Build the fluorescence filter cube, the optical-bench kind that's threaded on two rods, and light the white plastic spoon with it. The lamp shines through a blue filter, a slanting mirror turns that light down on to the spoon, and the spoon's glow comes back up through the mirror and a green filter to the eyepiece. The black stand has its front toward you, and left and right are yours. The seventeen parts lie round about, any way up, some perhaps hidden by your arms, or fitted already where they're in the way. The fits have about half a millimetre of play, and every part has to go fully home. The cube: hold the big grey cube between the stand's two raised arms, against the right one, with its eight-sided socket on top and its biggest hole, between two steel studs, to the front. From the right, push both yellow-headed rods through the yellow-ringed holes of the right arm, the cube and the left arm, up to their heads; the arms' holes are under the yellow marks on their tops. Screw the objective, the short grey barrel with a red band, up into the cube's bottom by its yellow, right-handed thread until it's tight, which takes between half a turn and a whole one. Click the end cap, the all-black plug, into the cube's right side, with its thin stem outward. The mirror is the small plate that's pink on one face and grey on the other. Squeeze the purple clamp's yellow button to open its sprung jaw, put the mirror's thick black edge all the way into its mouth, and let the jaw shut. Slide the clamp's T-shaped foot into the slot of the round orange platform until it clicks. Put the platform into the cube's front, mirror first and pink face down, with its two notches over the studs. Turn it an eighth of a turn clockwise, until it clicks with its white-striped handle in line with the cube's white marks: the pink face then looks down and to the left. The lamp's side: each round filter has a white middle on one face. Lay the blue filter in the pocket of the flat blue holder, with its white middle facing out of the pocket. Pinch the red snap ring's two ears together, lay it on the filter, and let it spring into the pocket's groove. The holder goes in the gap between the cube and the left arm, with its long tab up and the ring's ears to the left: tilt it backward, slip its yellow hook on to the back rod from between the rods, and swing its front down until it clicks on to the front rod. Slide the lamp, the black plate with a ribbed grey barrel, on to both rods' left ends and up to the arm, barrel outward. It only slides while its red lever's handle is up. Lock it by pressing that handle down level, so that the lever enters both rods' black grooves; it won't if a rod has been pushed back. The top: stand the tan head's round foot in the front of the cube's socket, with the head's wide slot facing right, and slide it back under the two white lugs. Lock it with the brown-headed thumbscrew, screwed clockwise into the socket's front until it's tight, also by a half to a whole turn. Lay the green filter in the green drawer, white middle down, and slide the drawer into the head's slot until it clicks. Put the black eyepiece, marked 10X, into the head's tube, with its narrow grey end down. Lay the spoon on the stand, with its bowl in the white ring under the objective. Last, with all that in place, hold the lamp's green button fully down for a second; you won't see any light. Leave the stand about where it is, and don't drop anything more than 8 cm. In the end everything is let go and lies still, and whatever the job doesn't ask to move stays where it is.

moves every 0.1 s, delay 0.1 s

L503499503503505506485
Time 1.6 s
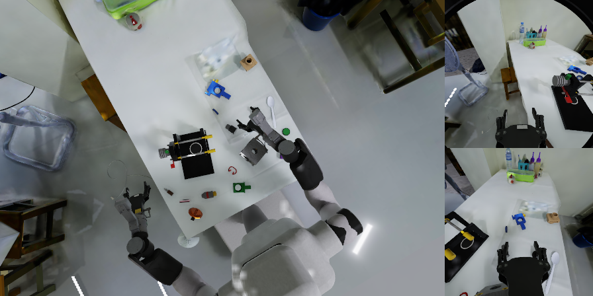C587 R527793302445559560574500567070e610784205 L414794228475561576595501531070e484781123

L505499507506509512485
L507503506506510513491
L508504505505510512500
L508504505505511513500
L508504506505511513500
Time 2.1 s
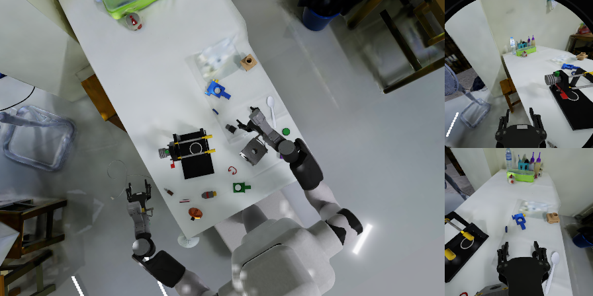C587 R527793302445559560574500567070e610784205 L417792232477546586597519516056e487780118

L508504506505511513500
L507503506506511513500
L507503506506510513500
L506504506505510513500
L507503507506511513500
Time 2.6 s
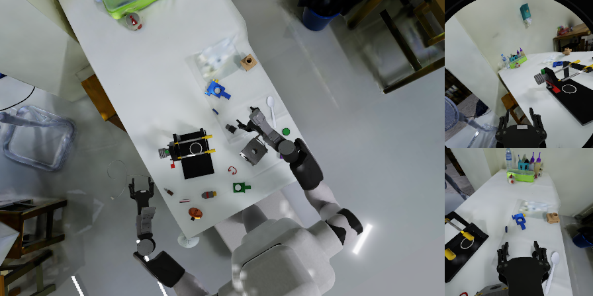C587 R527793302445559560574500567070e610784205 L421791236485530594591542501056e486778115

L506502507506511513500
L506502507506510513500
L506501508506510513500
L506501508506511513500
L506501508506511514500
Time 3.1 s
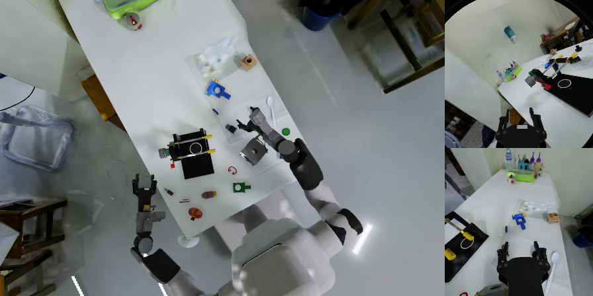C587 R527793302445559560574500567070e610784205 L425791240499516599577563491056e481778116

L505501508506510514500
L506500508506510513500
L505500508506511513500
L505500508507511514500
L505499509507510514500
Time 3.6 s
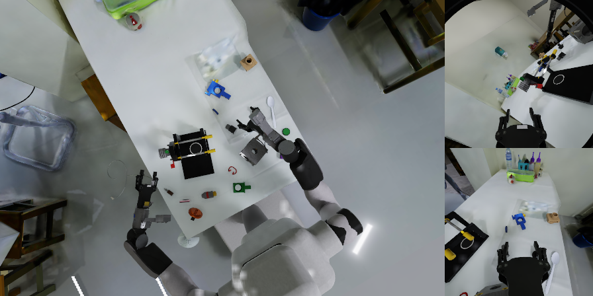C587 R527793302445559560574500567070e610784205 L429790243516506599555582486056e474777123

L505499509506510513500
L505498509507511513500
L505498509507511513500
L504497510507510512500e460477505
L506500508506511514500
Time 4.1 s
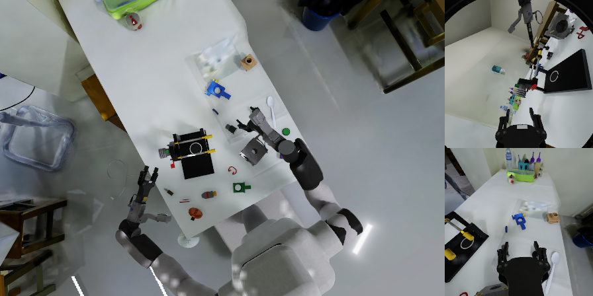C587 R527793302445559560574500567070e610784205 L432789248533498594531594491056e465775133

L505504503502508509500e465474499
L505503503502508509500e473479506
L505504504503508511500
L504500505503507509500
L503499505504506508500
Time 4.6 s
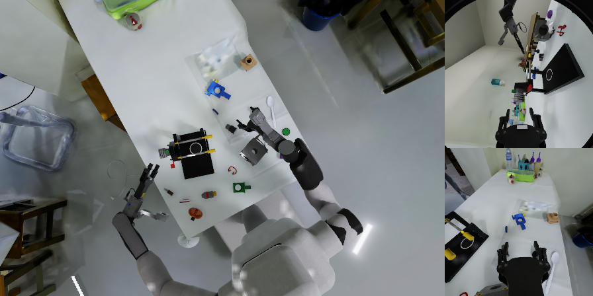C587 R527793302445559560574500567070e610784205 L435790250546499589513599495056e451765136

L504499505504507509500
L503499506504507509500e482481517
L502499505502504505500e486485510
L500504500499502502500
L499502499
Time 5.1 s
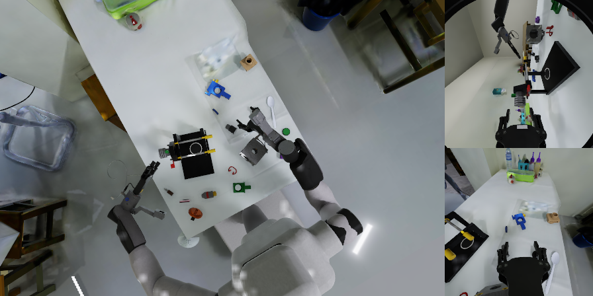C587 R527793302445559560574500567070e610784205 L436789252555499584501600500056e445760143

hold
hold
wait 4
R496499501501500500500e499500501
R484497503504498501500e497501504
R468493504508496503500e493501508
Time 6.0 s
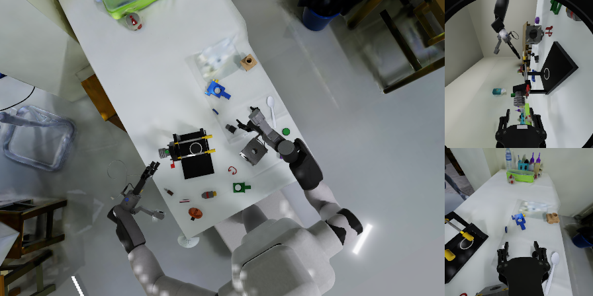C587 R526792302445558561574499568070e609784206 L436789252555500583501600500056e445759143

R453489503511495504500e489501512
R441485499513494506500e486501515
R432481494515493508500e484501518
R428478487517493509500e483500520
R427476478517492509500e482499521
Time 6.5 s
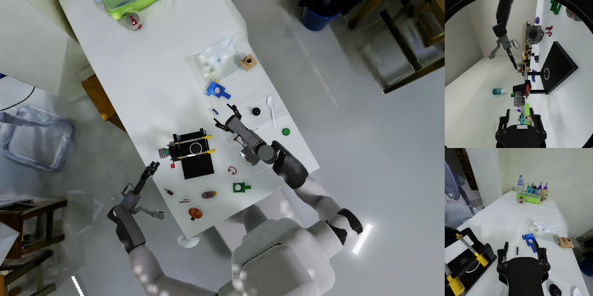C587 R499784303435536567568490572070e604785212 L436789252555500583501600500056e445759143

R430475470517491510500e481498521
R436475465516492511500e482497520
R445479462514492510500e483497519
R454481462512492509500e485496517
R466485466510494508500e488496514
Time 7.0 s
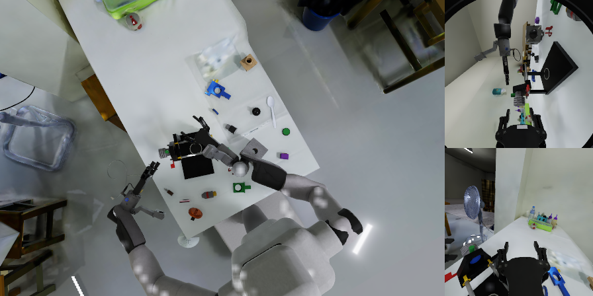C587 R468772287422503563561482577070e596784221 L436789252555500583501600500056e445759143

R476490473507495506500e491497510
R486495483504496504500e494498506
R494497494502499502500e497499503
hold
hold
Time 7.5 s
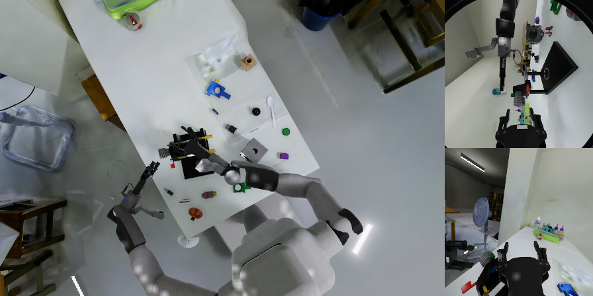C587 R460768278419491558558480579070e592783225 L436789252555500583501600500056e445759143

hold
hold
R496502492501499501500e499500501
R488507471502496504500e496500501
R480515447503492506500e493499501
R480520433503490507500e491499501
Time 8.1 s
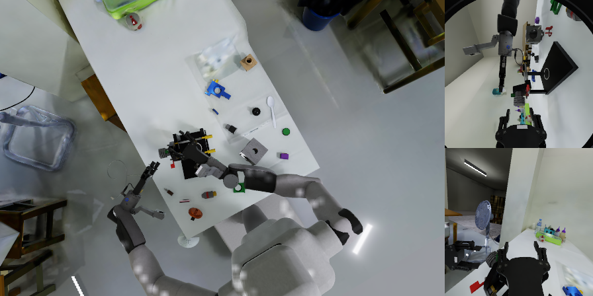C587 R457770270418486555557480580070e591782225 L436789252555500583501600500056e445759143

R486520437503491506500e491499501
R492515456502494504500e493499501
R496508481500497502500e496500501
R499502496
hold
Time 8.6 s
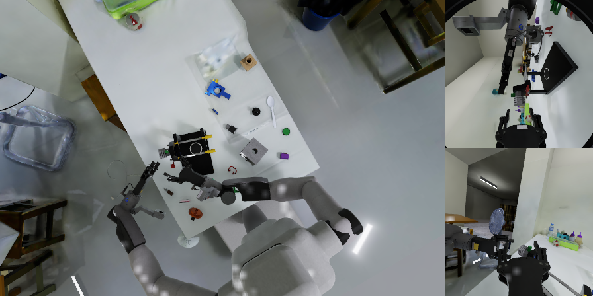C587 R452776249414478546550482585070e589782225 L436789252555500583501600500056e445759143

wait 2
R502511493497500498500e502502494
R505531480492501495500e505506482
R507537474491501494500e506507478
R504523482494500496500e504504487
R502508495
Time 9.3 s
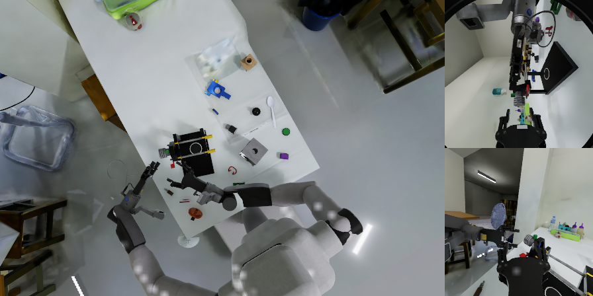C587 R453785243413486548550487586070e590784221 L436789252555500583501600500056e445759143

hold
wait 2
R503509500497501499500e501501496
R507524501492503498500e504503488
R509528501491503497500e505503486
R506517500495502498500e503502492
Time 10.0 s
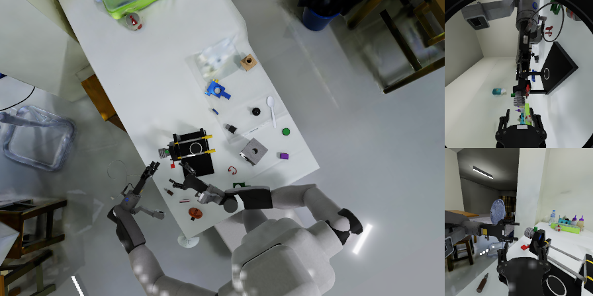C587 R455792242414492551551492585070e591785218 L436789252555500583501600500056e445759143

R501505500
hold
hold
hold
R503506502497501500500e502500498
R507518504493502499500e504501493
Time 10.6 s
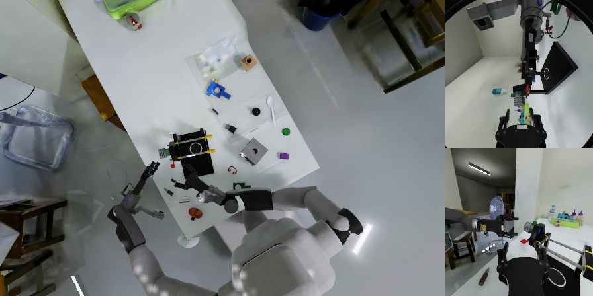C587 R456795242415495552552495585070e591785216 L436789252555500583501600500056e445759143

R509523504492503498500e504502491
R505514502496502498500e502501494
R501504500
hold
hold
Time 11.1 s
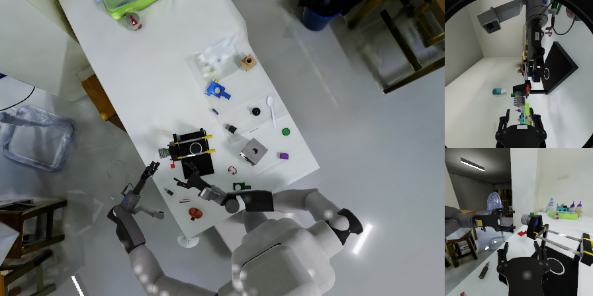C587 R458800243416500555555500584070e592785214 L436789252555500583501600500056e445759143

hold
R501500501500500500460
R501500501500500500460
R500500500500500500460
R500500500500500500461
R500500500500500500473
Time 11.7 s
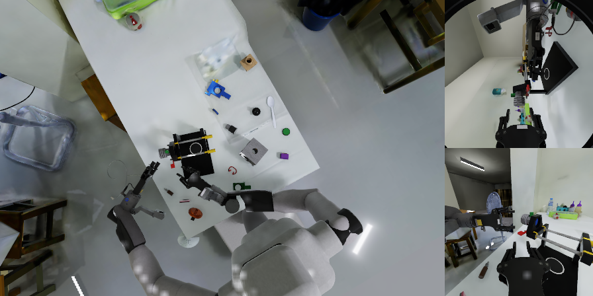C587 R458801243416500555555500584019e592785213 L436789252555500583501600500056e445759143

R500500500500500500490
hold
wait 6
R493500505 L506500510
R488501509 L511500517
R487499511 L513498518
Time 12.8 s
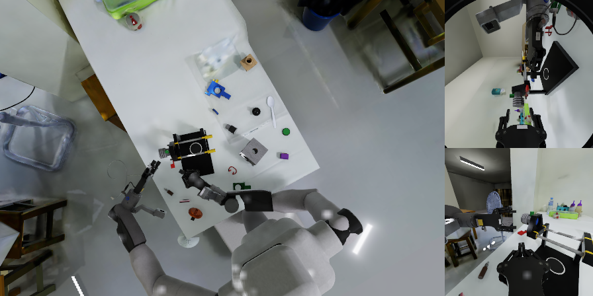C587 R457801244416501555555500584000e591785214 L438790254555500584500600499056e445760144

R489498509 L510497515e498497505
R491498506 L506497510500500501500e495494503
R493498504e493498510 L506501507
R494499504e494497511 L504500506
R495498503 L505499507
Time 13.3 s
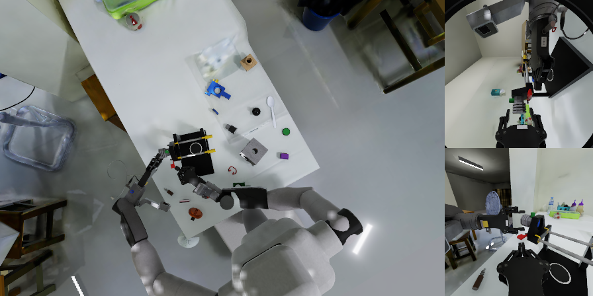C587 R453801247417501555555501583000e587785216 L441790260555501584499600499056e445759146

R496499504 L505499506
R495499503 L504499506e495494503
R495498503 L504499506e494492503
R496498503 L503502504
R498498502e497498508 L501501502499500500460
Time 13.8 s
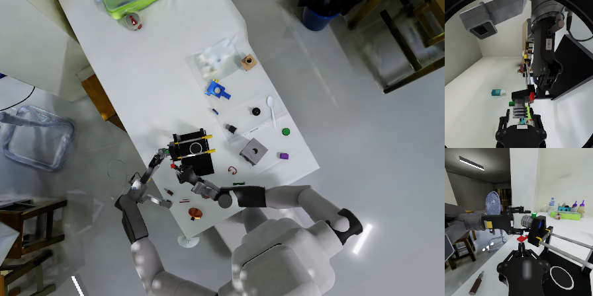C587 R451802249416500555555500584000e585784217 L444789263555500584500600500056e444758148

R498498501e498498508 L500500501500500500460
R499498500 L501500500500500500460
L501500500500500500461
L501500499500500500461
L500500499500500500461
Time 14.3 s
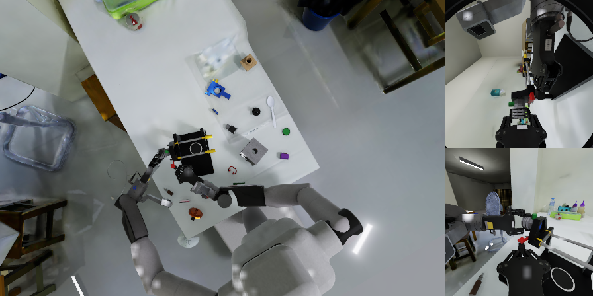C587 R450801249416500555555500584000e584784219 L444789264555501584499600500040e444758148

hold
hold
hold
hold
R500497501
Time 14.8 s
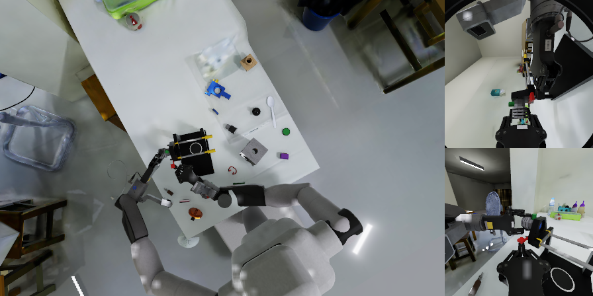C587 R451801249416500555555500584000e584784219 L444789264555501584499600500040e444758148

R500494502
R499493502
R499492502
R499492503
R499491503e500498509
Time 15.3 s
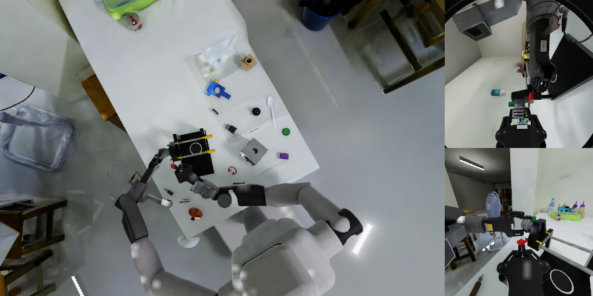C587 R450799249416500555555500584000e584784220 L444789264555501584499600500040e444758148

R500491503e500497510
R499490502
R499491502
R499495501
R499497501
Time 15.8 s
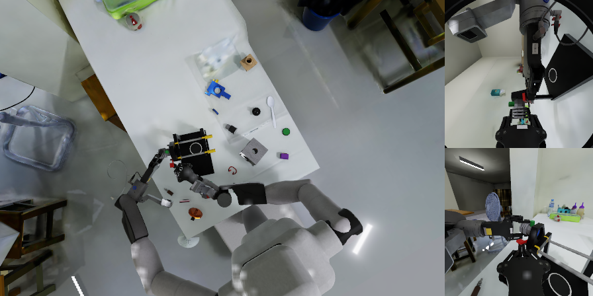C587 R450796250416500555555500584000e585783223 L444789264555501584500600500040e444758148

R499498501
R499498501
R500498501
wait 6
R502501498
R504501496 L499500500
R506502495 L498500500
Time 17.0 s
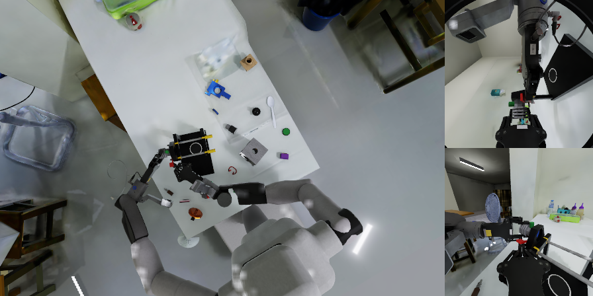C587 R451795251416500555555500584000e585783223 L444789264555501584500600500040e444758148

R507504495 L498500500
R507505495 L498500500
R507505494 Le494492503
R507504494 L498500500e494491503
R507504494e505499504
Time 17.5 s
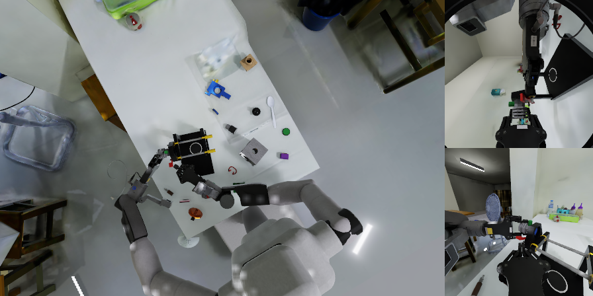C587 R453795249416500555555500584000e587783223 L443789263555500584500600500040e443757149

R507504495e505499504 L497500500
R506503495 L497500499
R506502496 L497500500
R507504494 L498500500
R507505494 L498500500e496493503
